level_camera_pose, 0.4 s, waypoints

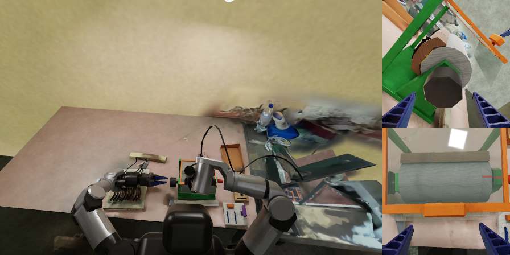R 63 827 421, 0 90 43, 100 0 -1, 79. L -124 961 505, 100 0 5, 4 -70 -72, 71. Camera 1077, 2 71 70, 100 -3 0
R516707355500590543600500499079 L469740376600500505504430428071

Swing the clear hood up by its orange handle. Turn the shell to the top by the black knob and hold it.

L470743374600501499500427432070
